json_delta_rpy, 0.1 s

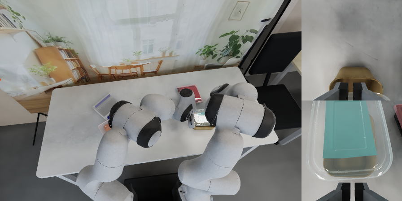R 402 -469 120, 6 23 -97, 99 -10 3, 5. L 411 -276 114, -4 -23 -97, 100 -9 -2, 6. Camera -131 20 1182, 55 -4 -83, -10 -99 -2

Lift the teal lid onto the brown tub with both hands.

{"right": {"position": {"x": 0.2, "y": -1.4, "z": -2.7}, "rotation": {"roll": 0.0, "pitch": -0.2, "yaw": 0.4}, "grip": 0.10}, "left": {"position": {"x": -0.4, "y": -1.3, "z": -2.5}, "rotation": {"roll": 0.0, "pitch": -0.2, "yaw": 0.4}, "grip": 0.09}}
